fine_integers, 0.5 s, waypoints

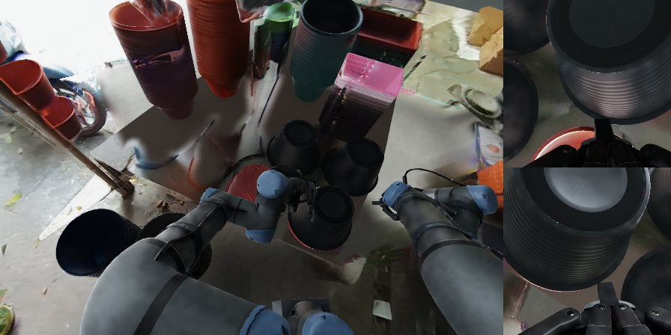R 388 -510 262, 28 40 -87, 96 -11 26, 0. L 423 -209 262, 19 -44 -88, -96 10 -26, 0. Camera 126 -4 1070, 47 -4 -88, -4 -100 2
38781,-51017,26228,-21371,-20315,-7524,10,42254,-20910,26246,18842,-22213,7097,15

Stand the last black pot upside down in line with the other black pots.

38894,-50508,22044,-21402,-20295,-7499,7,42182,-21171,22070,18830,-22229,7121,20
